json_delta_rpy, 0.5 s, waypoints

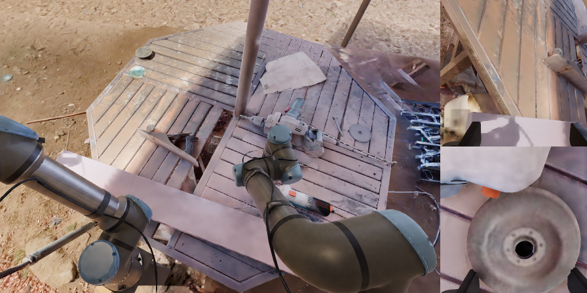R 587 -44 7, 0 -1 -100, -39 92 -1, 87. L 259 827 152, 58 -55 -61, 4 -72 69, 87. Camera 92 -41 1010, 45 21 -87, 41 -91 0

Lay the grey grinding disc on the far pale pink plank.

{"right": {"position": {"x": 9.7, "y": 4.0, "z": 20.8}, "rotation": {"roll": 0.0, "pitch": -0.1, "yaw": 0.0}, "grip": 0.85}, "left": {"position": {"x": 0.0, "y": 0.0, "z": -0.1}, "grip": 1.00}}
